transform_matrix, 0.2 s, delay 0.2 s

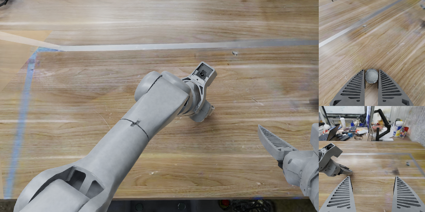R 373 -272 227, 78 -1 -63, 0 -100 1, 118. L 541 -115 30, 39 -32 -87, -64 -77 0, 37. Camera 39 12 1002, 46 -1 -89, -1 -100 0
right matrix: 0.628 -0.001 0.778 0.373 0.010 -1.000 -0.009 -0.272 0.778 0.014 -0.628 0.227; gripper: 0.118
left matrix: 0.664 -0.639 0.387 0.541 -0.554 -0.769 -0.318 -0.115 0.501 -0.003 -0.865 0.030; gripper: 0.037

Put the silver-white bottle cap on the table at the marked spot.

left matrix: 0.667 -0.639 0.383 0.539 -0.552 -0.769 -0.321 -0.115 0.500 0.003 -0.866 0.022; gripper: 0.030
